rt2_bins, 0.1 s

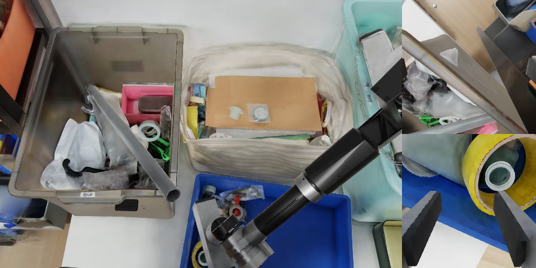R 258 -45 118, 11 11 -99, -93 -35 -14, 35. L 357 436 380, -2 1 -100, 65 76 -1, 82. Camera 86 -47 998, 47 4 -88, 8 -100 0

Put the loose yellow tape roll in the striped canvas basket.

0 131 127 124 128 128 128 149 128 128 128 128 128 128 0
